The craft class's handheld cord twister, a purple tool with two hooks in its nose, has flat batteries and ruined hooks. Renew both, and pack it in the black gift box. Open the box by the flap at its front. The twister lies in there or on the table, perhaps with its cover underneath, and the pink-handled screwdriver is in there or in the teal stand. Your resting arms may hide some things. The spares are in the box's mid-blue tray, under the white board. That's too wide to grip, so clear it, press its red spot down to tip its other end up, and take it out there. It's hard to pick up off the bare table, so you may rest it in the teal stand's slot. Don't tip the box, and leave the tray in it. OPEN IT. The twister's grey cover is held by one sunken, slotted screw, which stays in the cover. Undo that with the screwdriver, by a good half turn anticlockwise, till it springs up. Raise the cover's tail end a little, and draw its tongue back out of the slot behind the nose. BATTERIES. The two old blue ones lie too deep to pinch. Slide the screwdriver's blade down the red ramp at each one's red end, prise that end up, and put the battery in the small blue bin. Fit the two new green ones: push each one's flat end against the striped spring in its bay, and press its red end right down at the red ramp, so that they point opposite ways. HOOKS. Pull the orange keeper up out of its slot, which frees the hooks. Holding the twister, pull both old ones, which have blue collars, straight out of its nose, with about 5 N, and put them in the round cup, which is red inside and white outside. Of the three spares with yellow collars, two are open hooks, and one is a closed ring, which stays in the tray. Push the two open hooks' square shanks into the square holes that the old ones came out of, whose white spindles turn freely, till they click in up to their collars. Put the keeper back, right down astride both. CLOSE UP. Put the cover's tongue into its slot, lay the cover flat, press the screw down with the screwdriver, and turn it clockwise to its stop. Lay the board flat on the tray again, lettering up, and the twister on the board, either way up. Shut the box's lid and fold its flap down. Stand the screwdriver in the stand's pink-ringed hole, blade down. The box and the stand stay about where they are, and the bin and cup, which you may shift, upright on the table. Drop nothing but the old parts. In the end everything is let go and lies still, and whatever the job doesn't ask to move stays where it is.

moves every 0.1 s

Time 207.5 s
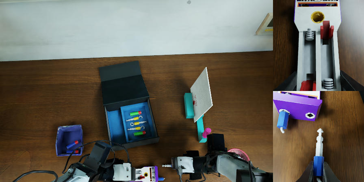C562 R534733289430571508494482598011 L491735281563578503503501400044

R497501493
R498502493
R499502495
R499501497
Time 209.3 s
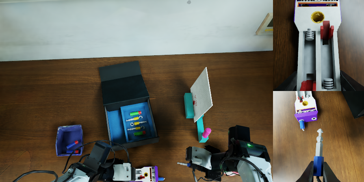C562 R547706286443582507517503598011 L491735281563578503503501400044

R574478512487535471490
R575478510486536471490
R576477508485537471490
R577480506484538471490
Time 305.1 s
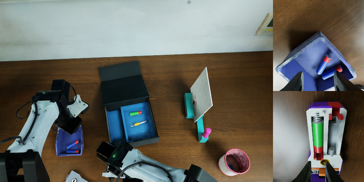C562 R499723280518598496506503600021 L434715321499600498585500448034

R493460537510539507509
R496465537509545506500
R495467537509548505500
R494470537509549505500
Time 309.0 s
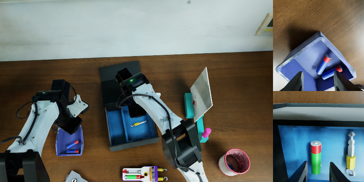C562 R499726345499600505521505402026 L434715321499600498585500448034

R499503504
R499507504
R500507503
R501507501
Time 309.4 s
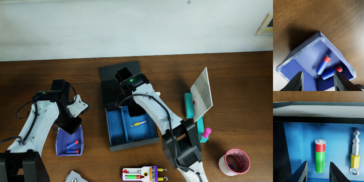C562 R498725346498600507521507402026 L434715321499600498585500448034

R501507501
R501508500
R501508500
R502508500
R502507500
R502507499
R502507499
R501507499
R501507499
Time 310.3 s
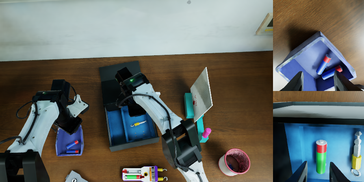C562 R498726346498600506521507402026 L434715321499600498585500448034

R501505499
hold
hold
hold
R500502500
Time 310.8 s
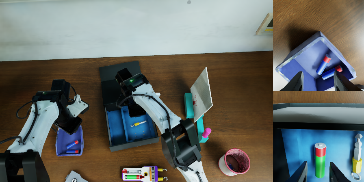C562 R498727346499600506521506402026 L434715321499600498585500448034

R500505499
R501508498
R503511496
R504512495
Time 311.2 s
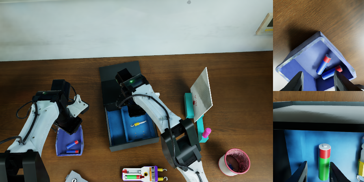C562 R498729347498600507520508402026 L434715321499600498585500448034

R503509495
R503508495
R503506495
R503506495
R503506495
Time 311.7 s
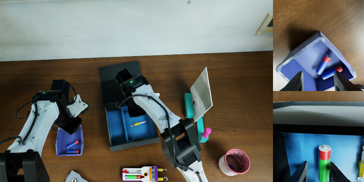C562 R498729347498600507520508402026 L434715321499600498585500448034

R503506495
R503505496
R502502498
hold
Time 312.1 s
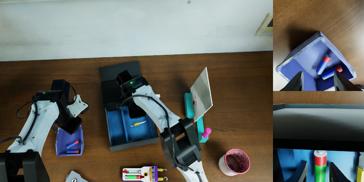C562 R499731346499600506520506402026 L434715321499600498585500448034

hold
hold
hold
R500500499500499500481
R500499499500499500481
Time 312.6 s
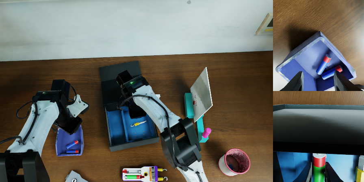C562 R499731346499600505521506402014 L434715321499600498585500448034

R499499500500500500492
R499498501500500500495
R499498501500500501495
R499498501501500501495
R497489505503500502490
R494480508505500503490
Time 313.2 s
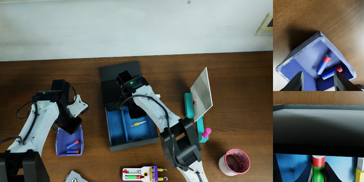C562 R499731346499600505521505402013 L434715321499600498585500448034

R494471508505500504490
R495462508506500504490
R496442506507500505490
R496424505509500506490
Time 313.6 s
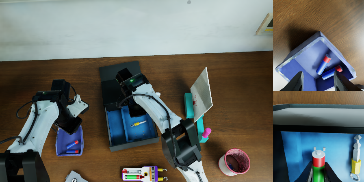C562 R499725346499600505521505402013 L434715321499600498585500448034

R495420500511492507490
R494423494511484507490
R494440480508470504490
R493460469505459502490
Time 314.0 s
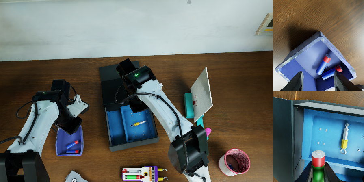C562 R500708344494599512536513408013 L434715321499600498585500448034

R493479462503452501490
R488486460504447501490
R486487459505446502490
R486485459505445503490
